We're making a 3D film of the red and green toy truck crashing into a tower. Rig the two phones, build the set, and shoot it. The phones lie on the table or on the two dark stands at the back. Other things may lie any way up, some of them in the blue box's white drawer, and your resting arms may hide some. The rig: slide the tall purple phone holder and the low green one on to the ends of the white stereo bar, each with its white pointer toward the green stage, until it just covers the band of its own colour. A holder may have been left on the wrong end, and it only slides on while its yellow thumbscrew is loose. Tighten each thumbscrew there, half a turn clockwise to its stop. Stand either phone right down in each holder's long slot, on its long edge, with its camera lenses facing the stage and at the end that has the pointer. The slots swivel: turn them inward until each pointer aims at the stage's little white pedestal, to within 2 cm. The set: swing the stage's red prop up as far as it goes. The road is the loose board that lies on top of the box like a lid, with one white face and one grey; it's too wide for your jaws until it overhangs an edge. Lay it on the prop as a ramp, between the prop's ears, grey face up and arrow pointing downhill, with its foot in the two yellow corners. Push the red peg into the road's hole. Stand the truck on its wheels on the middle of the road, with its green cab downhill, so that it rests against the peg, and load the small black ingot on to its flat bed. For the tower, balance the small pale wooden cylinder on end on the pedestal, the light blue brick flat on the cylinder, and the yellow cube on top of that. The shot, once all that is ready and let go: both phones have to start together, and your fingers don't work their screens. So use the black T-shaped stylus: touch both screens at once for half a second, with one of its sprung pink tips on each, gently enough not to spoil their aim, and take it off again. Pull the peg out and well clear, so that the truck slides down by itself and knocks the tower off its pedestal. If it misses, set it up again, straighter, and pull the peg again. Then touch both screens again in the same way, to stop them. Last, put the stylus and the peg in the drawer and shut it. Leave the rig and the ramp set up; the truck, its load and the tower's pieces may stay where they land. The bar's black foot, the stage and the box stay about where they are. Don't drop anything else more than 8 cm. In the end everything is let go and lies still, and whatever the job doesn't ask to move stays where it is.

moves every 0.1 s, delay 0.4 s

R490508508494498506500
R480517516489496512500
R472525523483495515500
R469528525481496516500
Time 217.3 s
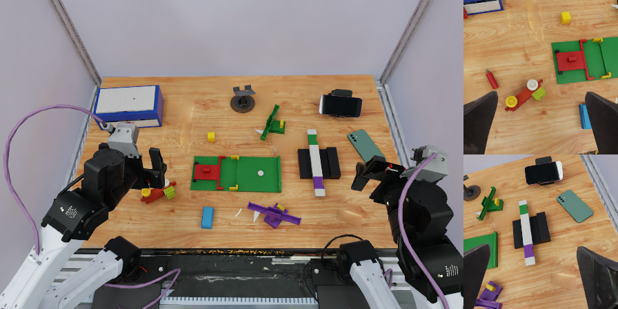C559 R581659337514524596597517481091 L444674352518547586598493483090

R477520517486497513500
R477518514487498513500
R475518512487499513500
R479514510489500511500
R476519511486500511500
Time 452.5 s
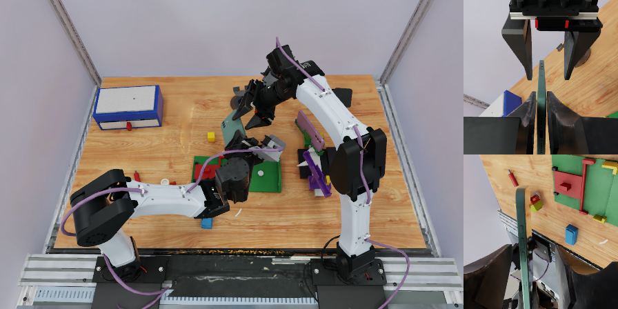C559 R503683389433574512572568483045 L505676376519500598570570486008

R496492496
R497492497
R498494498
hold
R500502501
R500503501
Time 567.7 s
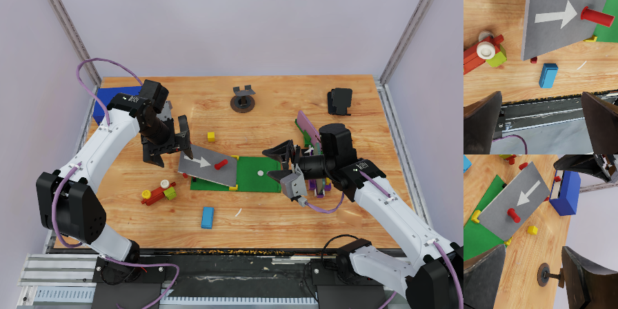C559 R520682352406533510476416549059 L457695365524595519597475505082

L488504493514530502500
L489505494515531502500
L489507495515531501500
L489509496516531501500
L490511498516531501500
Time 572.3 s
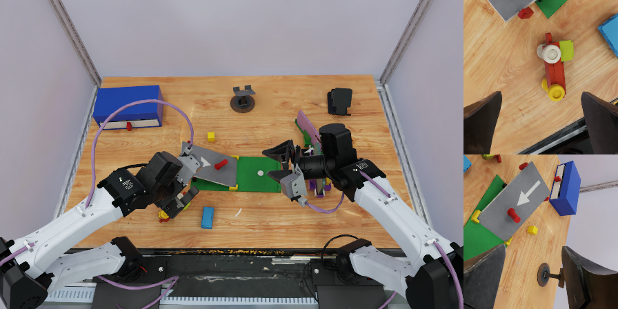C559 R520682352406533510476416549059 L455707342514584553571529436082

L500507504509493504500
L499507504508494505500
L498505505507495504500
L498503505507495504500
L499502505507496504500
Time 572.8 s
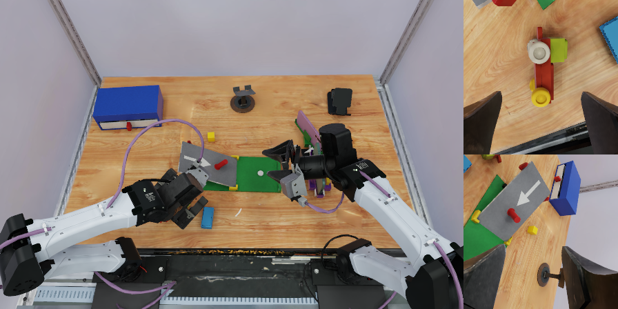C559 R520682352406533510476416549059 L457715340503583556574536443082

L499503504507496504500
L498504504507496505500
L497501505507496504500
L497498507508496503500
L497495508508496502500
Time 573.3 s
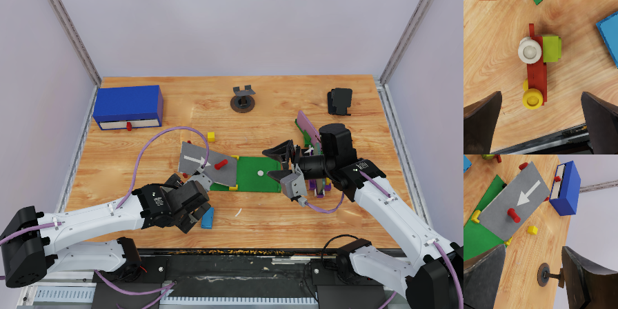C559 R520682352406533510476416549059 L458719338500583556573538443082

L496495508508497502500
L496495508507497503500
L496495508507497503500
L496494507507497502500
L497495506505498502500
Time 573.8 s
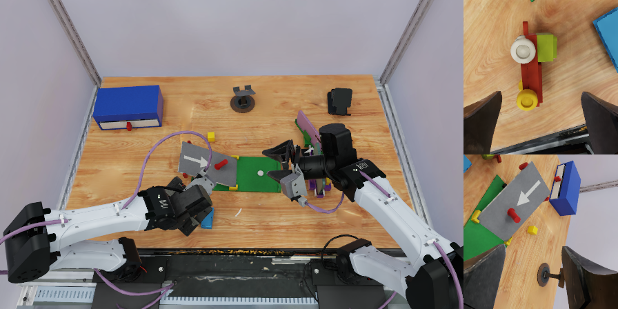C559 R520682352406533510476416549059 L458720338499583556573539444082

L498496505504498501500
L498497503
L499498502
L500499500
hold
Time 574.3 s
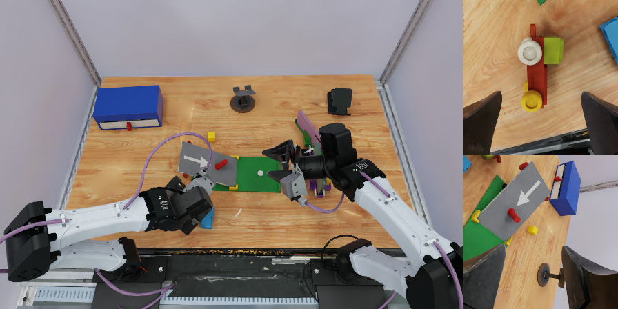C559 R520682352406533510476416549059 L457719339496580560573543447082

hold
L505505505501502498476
L509510510502503496476
L505517512502503497482
L499521511
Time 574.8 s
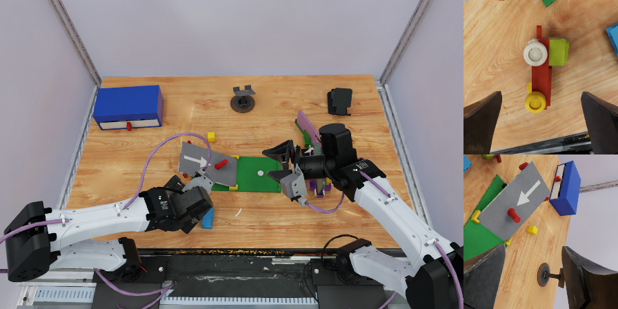C559 R520682352406533510476416549059 L457718340496579562574544449078

L497517508
L498514506499502500500
L499512505498502500500
L498513504497502500500
L498511501497502500500
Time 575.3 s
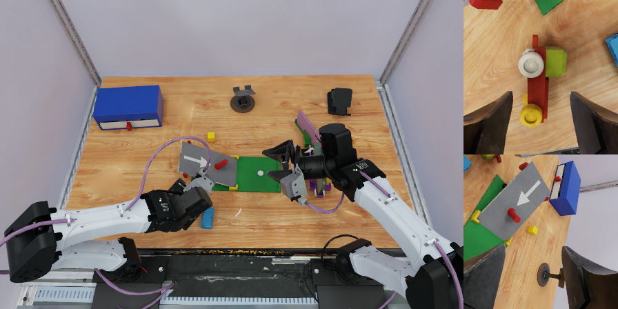C559 R520682352406533510476416549059 L457724343497577564574545450058

L498510500497503500500
L498510499497503500500
L497511499496502501500
L496511499496502501500
L497510498496502501500
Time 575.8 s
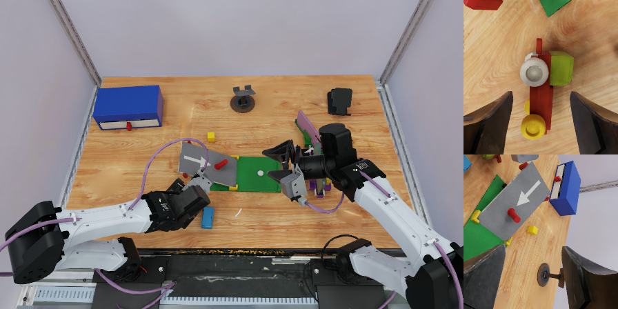C559 R520682352406533510476416549059 L456726345497576564574545451058

L497509498496502500500
L499508497496502500500
L500506498496502500500
L500506497497502500500
L500505497497502500500
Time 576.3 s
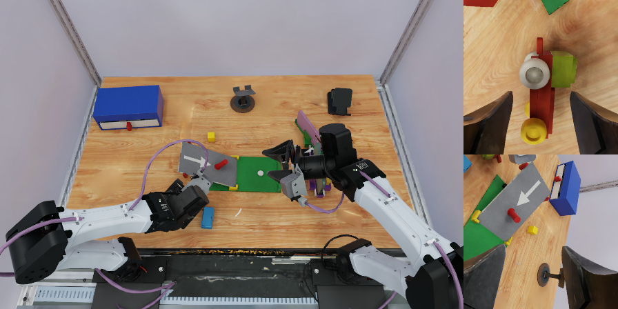C559 R520682352406533510476416549059 L454728345495577564574546450058

L500505497497502500500
L500504498497502500500
L500503498
L500502499
hold
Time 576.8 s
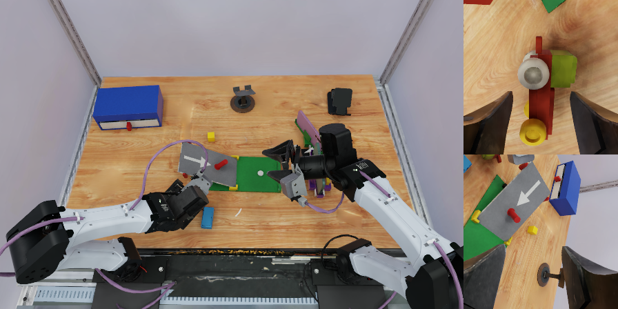C559 R520682352406533510476416549059 L454729344496578563573545449058

hold
hold
hold
R487496507505498503500 L500500501500500500460
R474491513510497507500 L500500501500500500460
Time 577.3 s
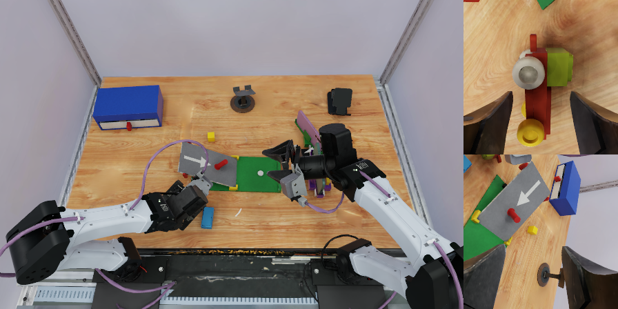C559 R520682352406533510476416549059 L454729344497579561572544447058

R469490516511496508500 L500500500500500500460
R463500512508495507500 L492494494497500503479
R462507510505494506500 L484488487494500507479
R465510506504495505500 L481486485492500509479
R465517504501495503500 L485475483491500506490
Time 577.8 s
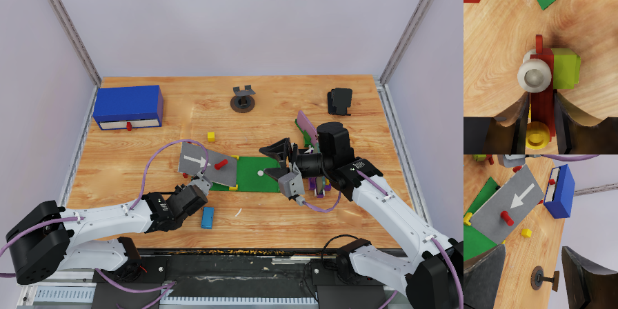C559 R514681354404528507478413543059 L454729344497579561572544447021

R466519503500495502500 L491467482490501503490
R470517502500495502500 L494468483491501501490
R476516502499496501500 L499464480488502496490
R481512502499498501500 L502462478485502493490
R485507501500498500500 L504465480486502492490
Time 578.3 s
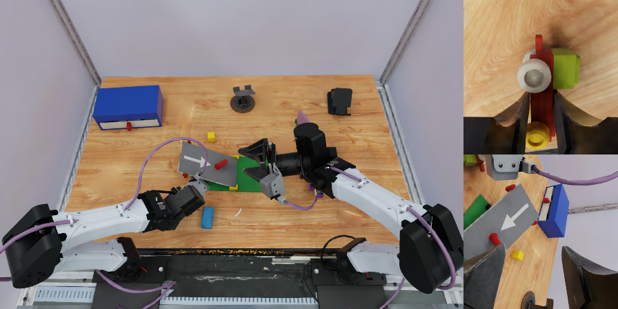C559 R500687355403525498476412541059 L450724339492584554569544442021

R489504501 L510464483484503490490
R493499502 L512467483480504489490
R495495503 L516467488477505487490
R495495503 L520469493476505484490
R495495503 L522472496476506483490
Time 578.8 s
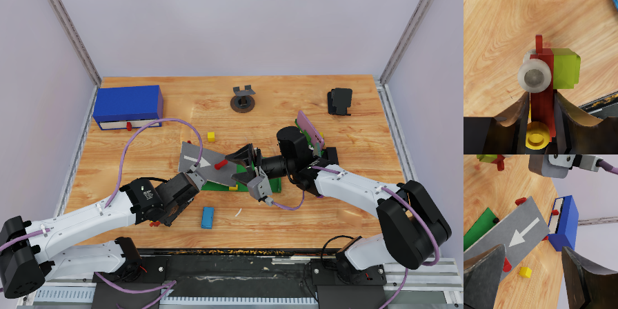C559 R495693355404526493474414543059 L452712335502591542572528436021

R494495503 L525473498476507481490
R495495503 L528470504478507478490
R496496502 L531468510481507475490
R498497502 L531471518485505474490
L532474523488505474490
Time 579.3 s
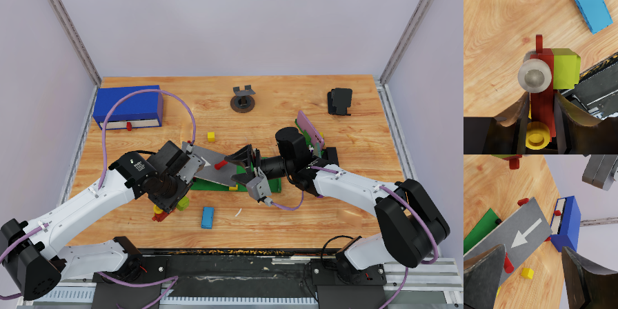C559 R495693355404526493474413542059 L458703337518597518575498434021

L529478520491505478490
L527483521493504481490
L524486520495503484490
L522489520496502485490
L520489519498502487490
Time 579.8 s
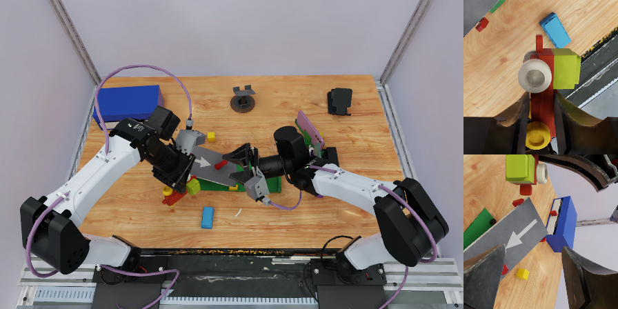C559 R494692356403525494475412541059 L465697347539592503573471438021

L517489517499502488490
L515486512500502490490
L514487510500502491490
L512488509500502492490
L512490509500502492490
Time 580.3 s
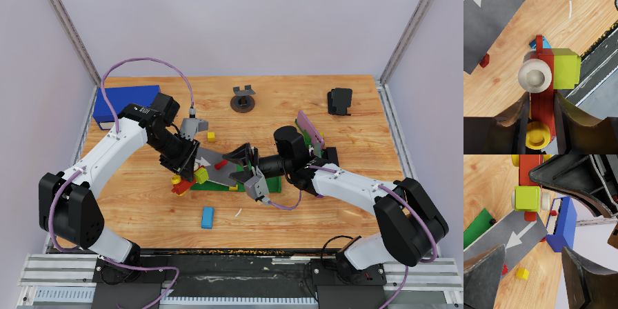C559 R494692356403525494475412541059 L470698354549587497570459441021

L512491510499501492490
L512491510499501492490
L512490510500501493490
L511488507500502493490
L510487504501502493490
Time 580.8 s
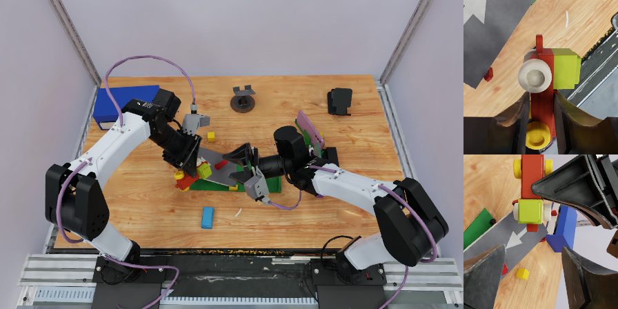C559 R494692356403525494475413541059 L471699357551586495569456442021

L509486502501502494490
L508487501501502494490
L508487501501501494490
L508487501501501494490
L507488501501501495490
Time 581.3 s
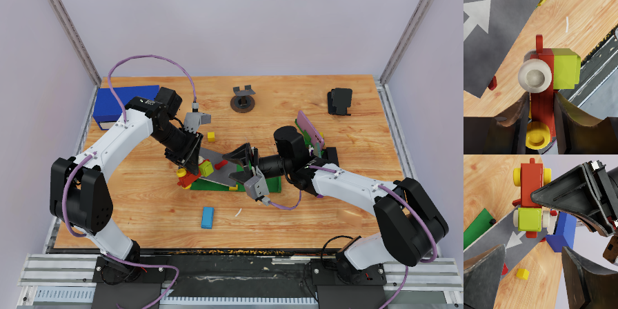C559 R494692356403525494475413541059 L472700359552585495568455443021

L505491500500501496490
L502495499
L500498498
L499500498
L499501498
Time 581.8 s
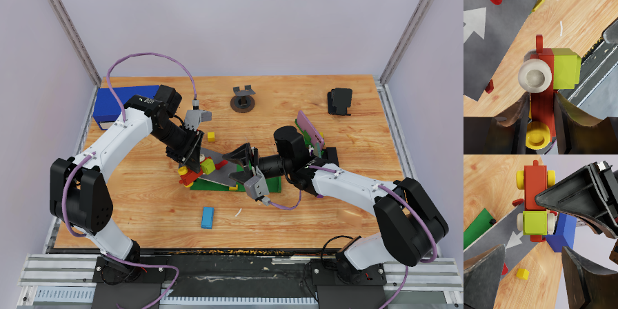C559 R494692356403525494475413541059 L474697360556582495565452441021

L499501499
hold
hold
hold
hold
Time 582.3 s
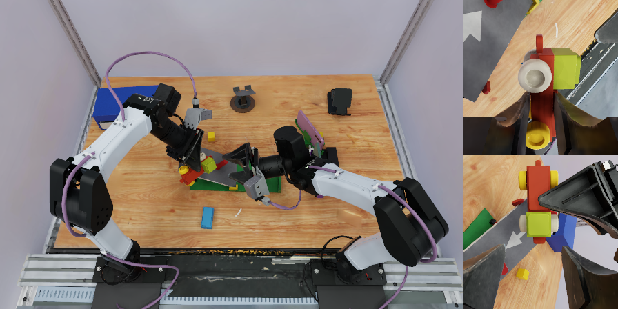C559 R494692356403525494475413541059 L474696360557582495565451442021

R498500501501500499500
R496499502503500497500
R491497504504500497500
R488497506505501498500
R486503507504501498500
R485509507503501498500
R485509508503501499500
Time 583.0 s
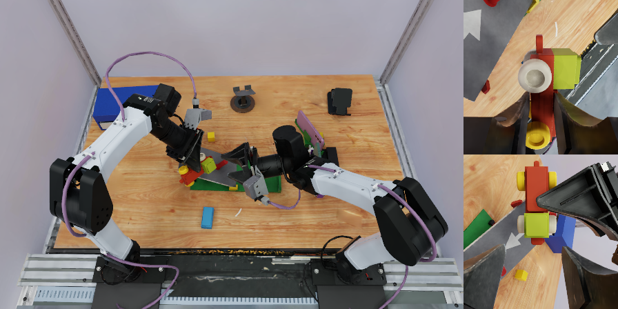C559 R492691356404525493474412540059 L474696359557582494565451442021

R486505508503502500500
R488500508504502501500
R490497507504502501500
R491497507503502502500
R492500506
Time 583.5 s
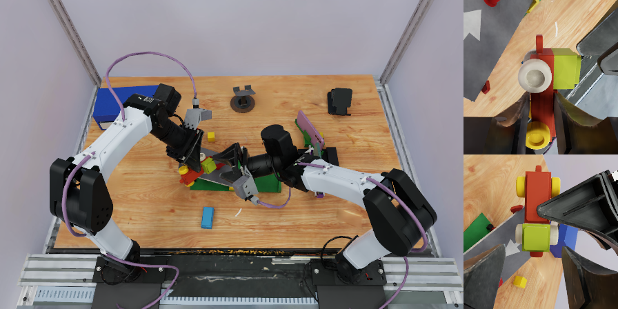C559 R486695357405529492470413539059 L474697359557582494565451442021

R493500505
R494500505502501501500
R494499505
R496497505
R497497504
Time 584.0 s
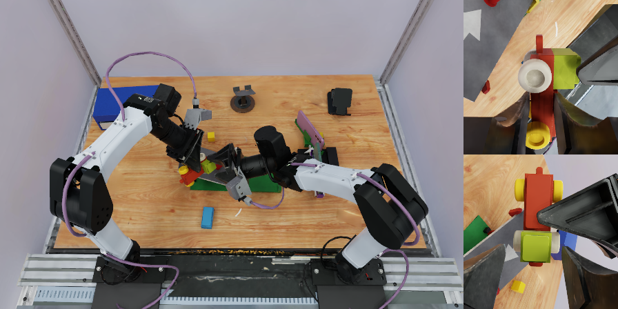C559 R483696357405529493470413539059 L474697359557582494565451442021

R499496504
R499495504
R499496504
R499496504
R499496503
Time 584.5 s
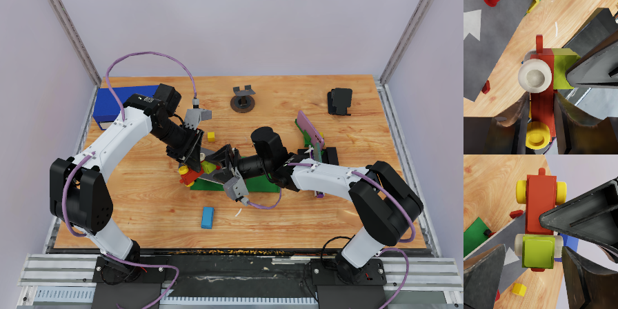C559 R482697358405529493471412538059 L474697359557582494565451442021

R499497502
R500498501
hold
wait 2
R500500500499500499460
R500500500499500499460
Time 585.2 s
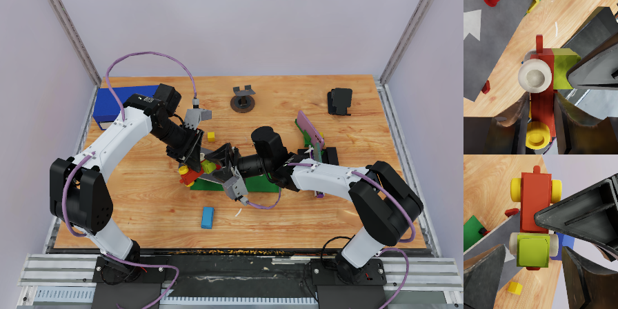C559 R482696359404528494472412537059 L474697359557582494565451442021

R500500500499500499460
R500501499499500500469
R500501499499500500469
R500501499499500500469
hold
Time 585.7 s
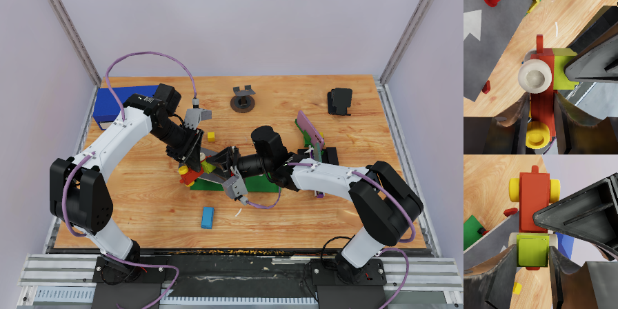C559 R482696359404528494472412537032 L474696360557582494565451442021

hold
hold
hold
L500500500500500500526
L500500500501500500526
L500500500501500500524
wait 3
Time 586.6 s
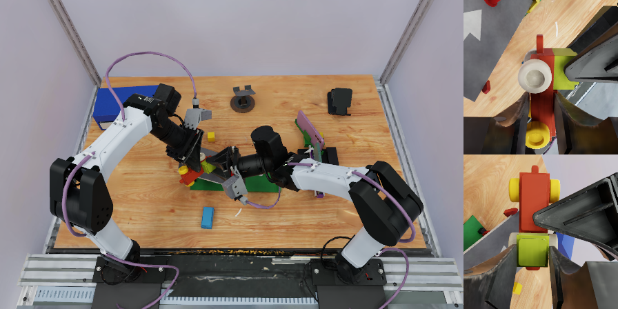C559 R482696359404528494472412539032 L474697360557582494565451442045

hold
L495496495498501501500
L491492490495501502500
L487485491495502502500
L485477494495502502500
L484474508500500502500
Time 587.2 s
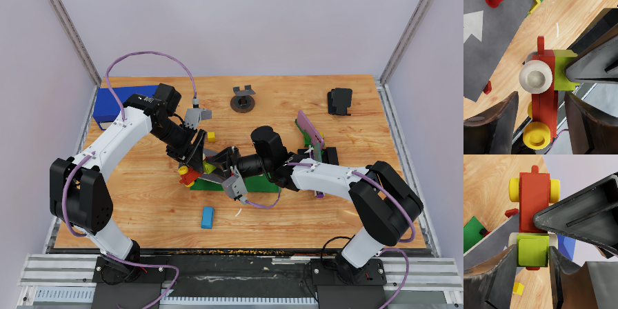C559 R482696359404528494472412539032 L474697360557582495565452441046

L484476518503499502500
L485482519503498502500
L482491524505496503495
L479497528506494503495
L476501534507491504496
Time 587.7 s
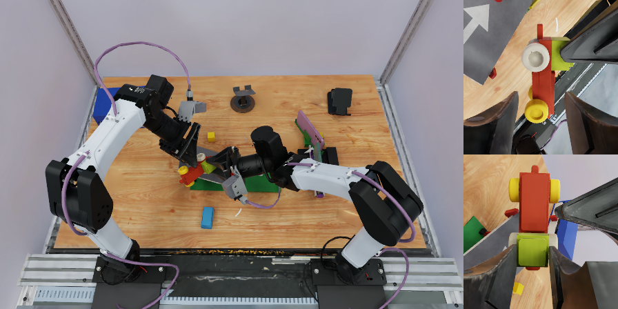C559 R482696359404528494472412538032 L469687364556583499566454441046

L482501529507493503500
L481505531508492503500
L479508532509491504500
L474511537510489504500
L479512530508491504500
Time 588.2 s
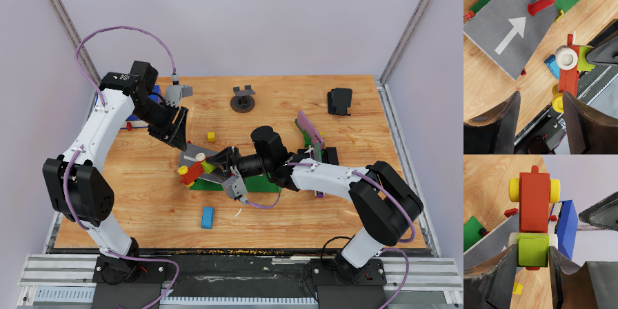C559 R482696359404528494472412538032 L460686375553584511573461444041

R502499500495501498490 L476517529507489504500
R503496501490502496490 L475520528506488504500
R504494501485503495490 L470522532507486504500
R503492502486503496490 L477516526506489503500
R503487505485505497490 L475516527507488503500
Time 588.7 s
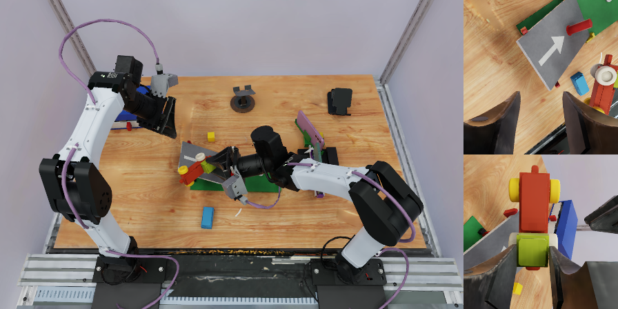C559 R482696359404528494472412538032 L452688385547584527581471448041

R504485506483506497490 L475517528508488504500
R503480509481507498490 L471521531508486504500
R503480511480507498490 L467521533509484504500
R504485512480508498490 L463521536511483504500
R505490511479507498490 L464522536511483504500
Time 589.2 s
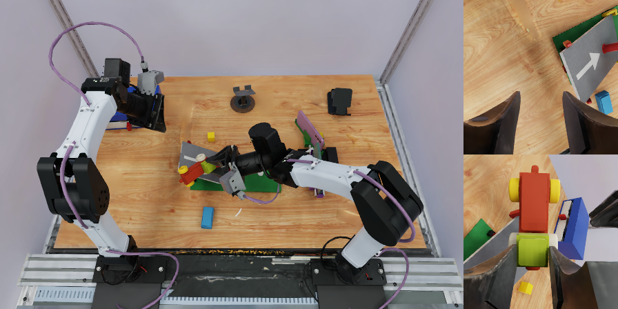C559 R481695358405532493469419550032 L443692393540583539587479456041

R504497510478507497490 L465522537511483505500
R504500510478507497490 L465521538512483505500
R504500510478507497490 L464520537512483504500
R504500510478507497490 L463522536512483504500
R504499510478508498490 L462522535512482504500
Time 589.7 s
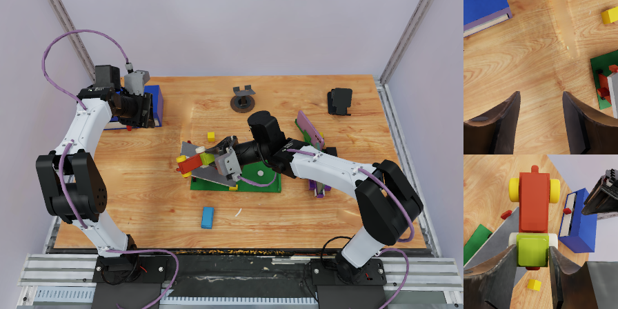C559 R481690362405531495473429566032 L430699403526580554595489471041

R505499509479508498490 L464522533512483504500
R505499509478508498490 L465526526510484504500
R505498510478508498490 L466530521508485503500
R504498510479507498490 L470530516506486502500
R505499510477508498490 L475531510503488501500
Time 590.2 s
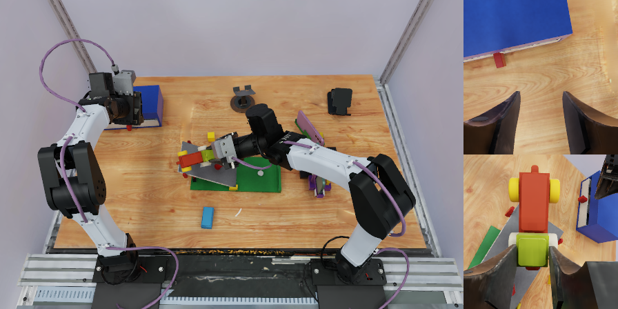C559 R482692365406533496478446581032 L416707414510574566599497488041

R505499510475509498490 L480531504501490501500
R505499512473510498490 L487522503501492500500
R505499513472511499490 L492514502501494500500
R504501514473511500490 L496507502502496500500
R503503515474511500490 L497504502502497500500
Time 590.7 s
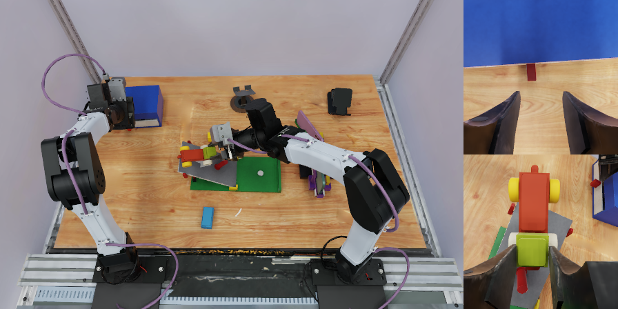C559 R482693369406535497484466593032 L406718418498572570600501501041

R503508514476509500490 L498505501501497499500
R503509513480508501490 L498505500
R503509510484506501490 L499505500
R503505508488505502490 L499505499
R502503507492504502490 L499504500
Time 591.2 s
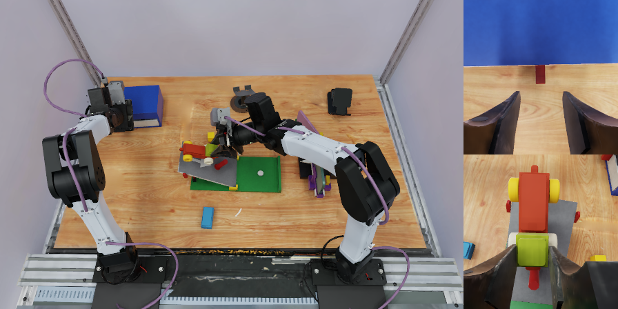C559 R483698374407537499498497600032 L405721419496571570600502504041

R502502506494503502490 L500503500
R503503505494502501490
R504506504494502501490
R505507504494502500490
R505507504494502500490
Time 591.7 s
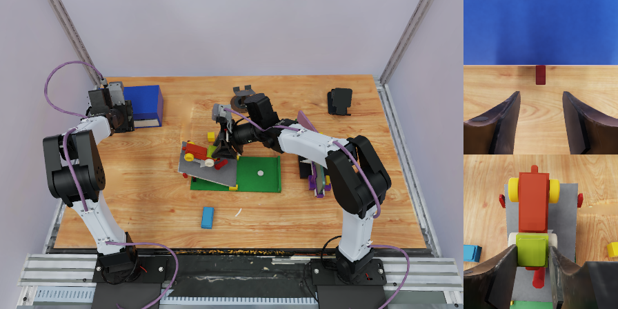C559 R483702376407538500503508600032 L404722419495571570600501506041

R504505502495501500490
R504503502496501501490
R504500502497501501490
R504498502
R504499501
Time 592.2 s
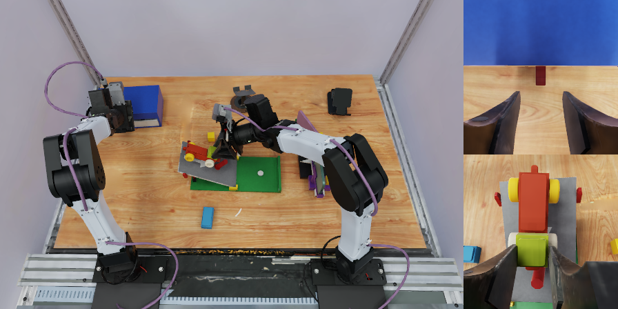C559 R483705376408539499505512599032 L404722419495571570600501506041

R504499501
R504499501
R503500500
hold
hold
